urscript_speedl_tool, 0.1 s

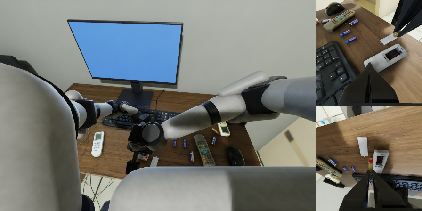R -47 522 250, 21 96 21, -94 14 31, 9. L -46 565 340, 56 61 -56, -72 3 -69, 0. Base. Camera 597, 0 72 70, 100 1 0

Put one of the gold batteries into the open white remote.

speedl(in_tool([-0.051, 0.058, 0.018, -0.01, -0.15, 0.09]), a=5) # right
rq_move(250) # right
speedl(in_tool([0.000, 0.000, 0.000, 0.00, 0.00, 0.00]), a=5) # left
rq_move(255) # left
set_base([0.000, 0.000, 0.00])
